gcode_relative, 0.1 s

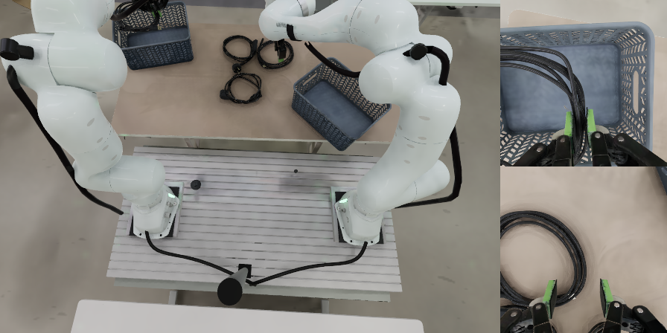R 578 -68 82, 3 -12 -99, -98 -22 0, 51. L 671 418 180, 25 7 -97, 27 -96 0, 17. Camera -232 20 933, 35 1 -94, 4 -100 0

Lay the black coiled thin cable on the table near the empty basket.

T1 G91 G1 X-0.7 Y-0.1 Z-6.4 A0.0 B0.0 C0.0 S50.0
T2 G91 G1 X2.3 Y0.2 Z-7.4 A0.0 B0.0 C2.0 S0.1
